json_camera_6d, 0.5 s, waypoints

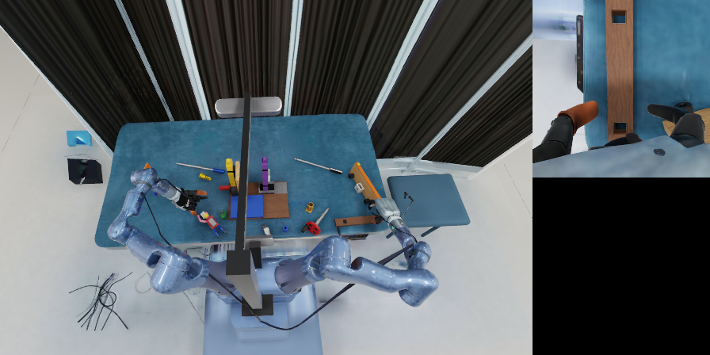R 476 168 1262, -30 47 83, -9 -88 47, 50, tips 1 95 120, -9 137 137, -13 79 74, -29 85 66, -47 88 59. L -270 80 1242, 97 -19 17, -9 37 92, 49, tips 0 96 121, 14 140 136, 23 76 91, 36 82 76, 55 87 71. Camera 1265, -1 -48 -88
{"right": {"position": [0.476, 0.168, 1.262], "rotation": [-0.949, -0.072, -0.308, -0.085, -0.880, 0.468], "gripper": 0.050, "thumb": [0.001, 0.095, 0.120], "index": [-0.009, 0.137, 0.137], "middle": [-0.013, 0.079, 0.074], "ring": [-0.029, 0.085, 0.066], "little": [-0.047, 0.088, 0.059]}, "left": {"position": [-0.270, 0.080, 1.242], "rotation": [0.238, 0.909, -0.342, -0.091, 0.371, 0.924], "gripper": 0.049, "thumb": [0.000, 0.096, 0.121], "index": [0.014, 0.140, 0.136], "middle": [0.023, 0.076, 0.091], "ring": [0.036, 0.082, 0.076], "little": [0.055, 0.087, 0.071]}}

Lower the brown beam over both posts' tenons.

{"right": {"position": [0.501, 0.194, 1.311], "rotation": [-0.963, -0.043, -0.266, -0.092, -0.876, 0.473], "gripper": 0.056, "thumb": [0.001, 0.096, 0.120], "index": [-0.009, 0.136, 0.137], "middle": [-0.013, 0.079, 0.074], "ring": [-0.029, 0.085, 0.066], "little": [-0.047, 0.088, 0.059]}, "left": {"position": [-0.270, 0.080, 1.242], "rotation": [0.237, 0.909, -0.342, -0.092, 0.371, 0.924], "gripper": 0.057, "thumb": [0.000, 0.096, 0.121], "index": [0.014, 0.140, 0.136], "middle": [0.023, 0.076, 0.091], "ring": [0.036, 0.082, 0.076], "little": [0.055, 0.087, 0.071]}}
